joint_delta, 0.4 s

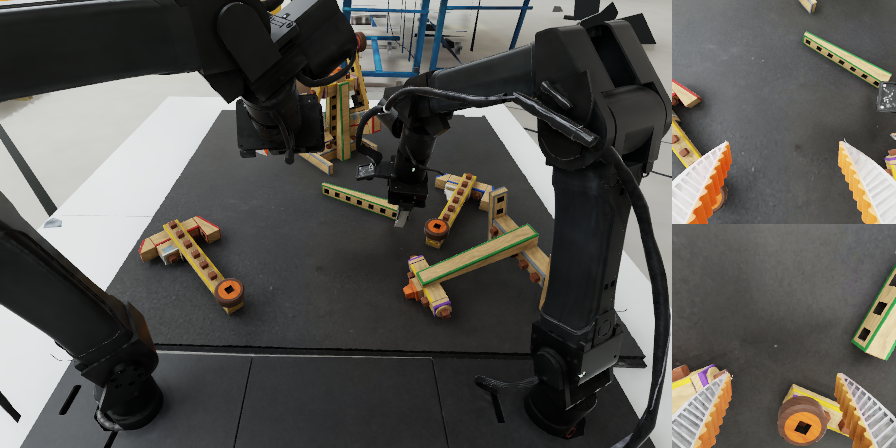R joints 30 110 84 -55 2 -60, 357 -115 118, 15 4 -99, 99 -9 14, 63. L joints -53 79 80 -63 -35 -51, 263 85 302, 68 1 -73, 8 -100 5, 63. Camera -218 11 557, 77 0 -64, 1 -100 1

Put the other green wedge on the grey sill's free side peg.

R426583567581359555501 L500500500500500500501
